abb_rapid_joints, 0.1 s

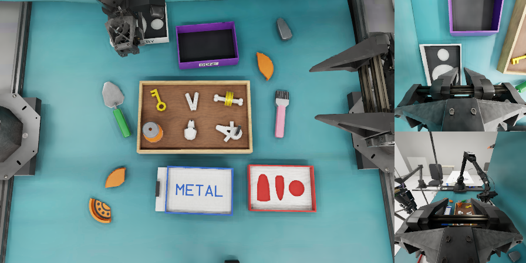R joints -1 -55 68 0 -12 0, -2 -178 307, -1 100 -2, 100 1 0, 64. L joints 41 17 24 -15 37 48, 246 135 28, 2 -26 -96, -100 -7 0, 15. Camera -128 -3 673, 20 0 -98, -2 -100 0
T_ROB_R: MoveAbsJ [-0.7,-54.6,68.2,-0.2,-12.3,0.3], vmax, fine, tool0;
T_ROB_R: g_MoveTo 63.8;
T_ROB_L: MoveAbsJ [40.8,17.2,24.2,-15.2,37.4,48.1], vmax, fine, tool0;
T_ROB_L: g_MoveTo 15.0;

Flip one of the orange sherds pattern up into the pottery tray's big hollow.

T_ROB_L: g_MoveTo 0.0;
